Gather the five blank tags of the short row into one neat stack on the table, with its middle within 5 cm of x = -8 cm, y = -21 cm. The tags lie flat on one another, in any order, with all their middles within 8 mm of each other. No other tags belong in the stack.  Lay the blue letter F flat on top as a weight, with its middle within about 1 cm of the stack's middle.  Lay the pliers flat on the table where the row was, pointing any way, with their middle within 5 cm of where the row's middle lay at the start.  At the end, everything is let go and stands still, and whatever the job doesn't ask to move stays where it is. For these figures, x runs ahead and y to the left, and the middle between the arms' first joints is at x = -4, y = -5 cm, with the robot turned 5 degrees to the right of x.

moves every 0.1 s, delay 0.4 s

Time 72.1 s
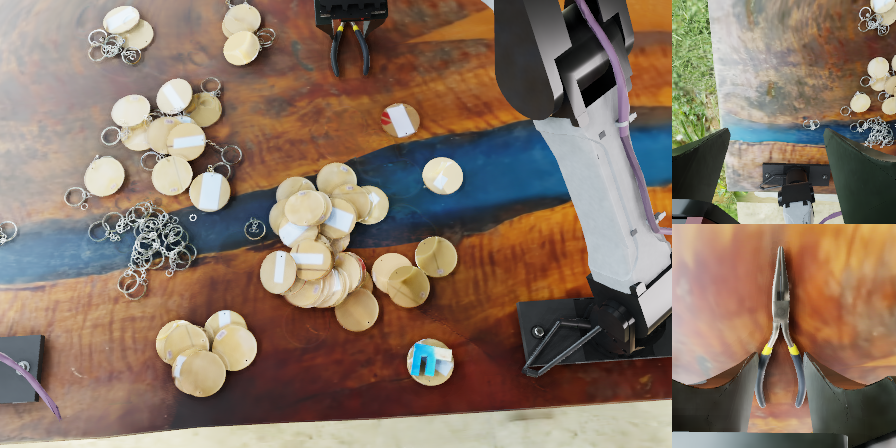C569 R502676387500594535600498505041 L371601341495585552600501508087

R500480500
R499472501
R495473506503500503490
R493476509505500504490
R495482507504500503490
R495482507504500503490
R495482507504500503490
R495482507504500503490
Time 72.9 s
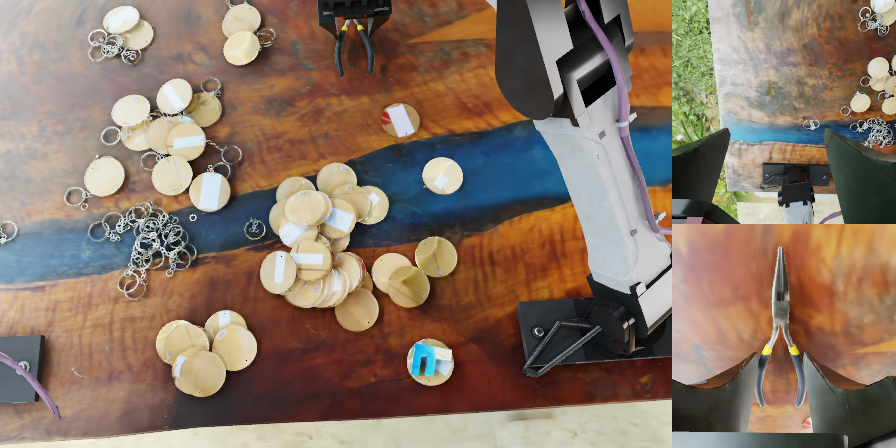C569 R503674385502595532600496505041 L371601341495585552600501508087

R495484506503500503490
R497486504503500502490
R498490502
R499493500
R499493500
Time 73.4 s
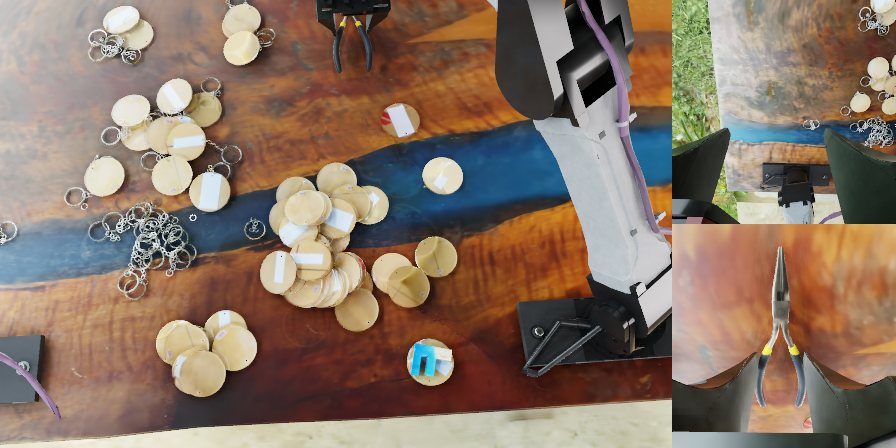C569 R502672386501594534600497505041 L371601341495585552600501508087

R500493500
R500493500
R500494500
R500494500
R500497500
hold
R500502499
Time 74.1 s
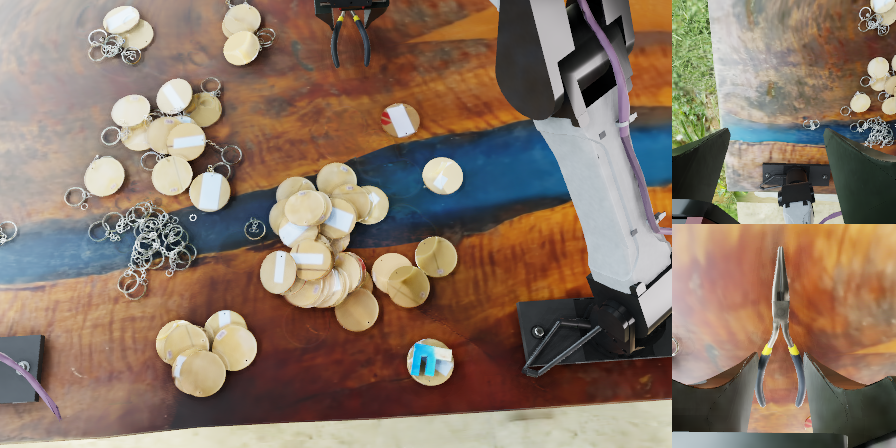C569 R502670387500594535600498505041 L371601341495585552600501508087

R500502499
R500502499
R500502499
R500502499
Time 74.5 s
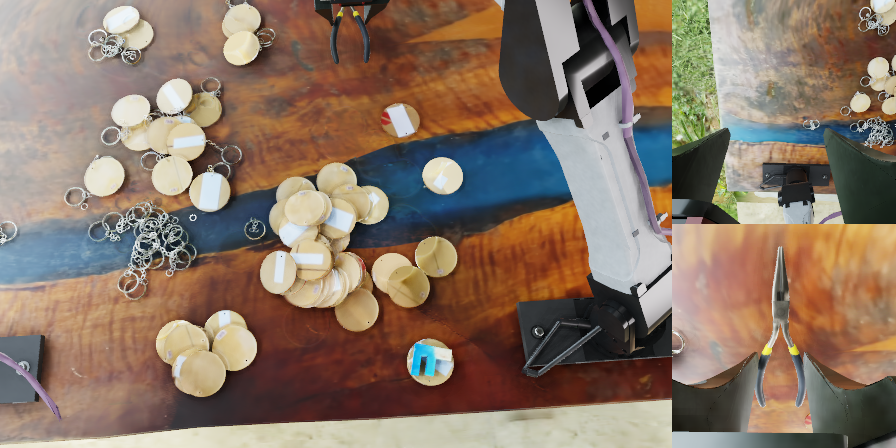C569 R502669387499593536600499505041 L371601341495585552600501508087

R500502499
R500502499
R500502499
R501490494499497500490
R501479490499493500490
R502479474500480500490
R500482462501468502490
R501490448500459501490
R499498441498454500490
R499504439497452499490
R500506440497451499490
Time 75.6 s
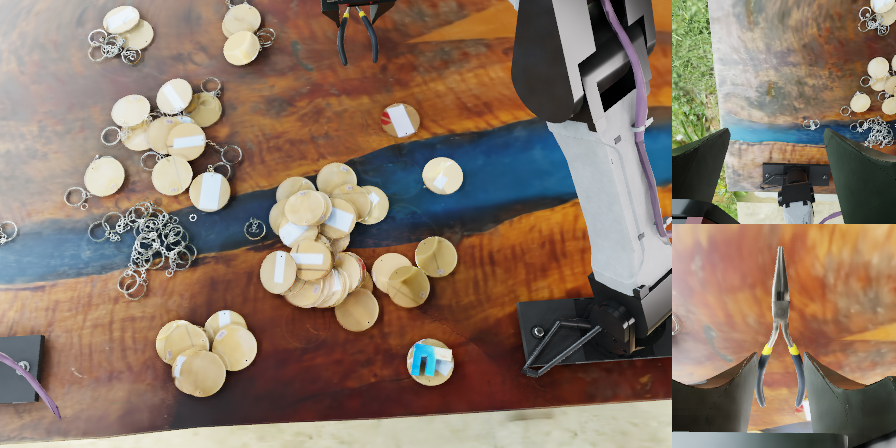C569 R504665383497593536599498513041 L371601341495585552600501508087

R500506441498451499490
R499505442498451500490
R497511449498453501490
R497517456498454502490
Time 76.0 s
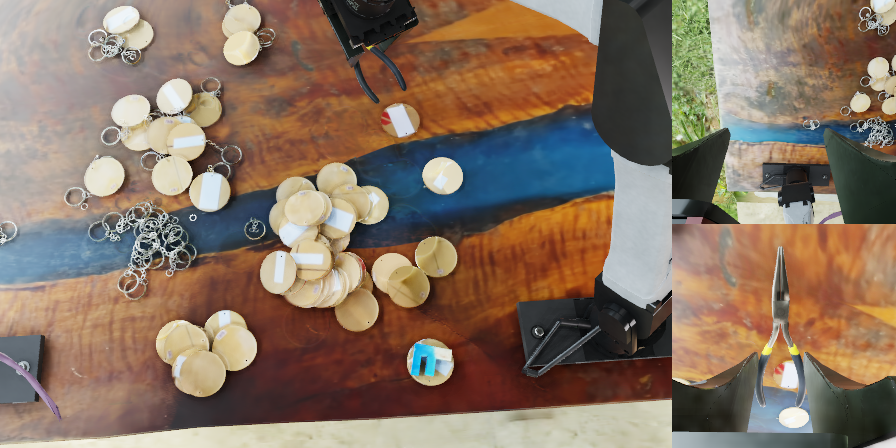C569 R506662366483593532585498552041 L371601341495585552600501508087

R497527466498467501490
R497533473497479501490
R497535481497489501490
R498535486496493501490
